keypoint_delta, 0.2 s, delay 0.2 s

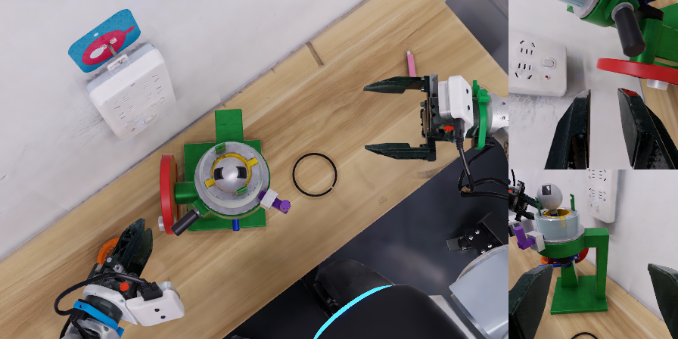R 152 803 237, -100 4 1, 1 1 100, 69. L -142 852 97, 35 36 86, 20 87 -45, 19. Camera 1050, 0 98 21, 100 0 0

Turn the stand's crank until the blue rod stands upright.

R500500500500500496500500505 L483570476489468526497429510
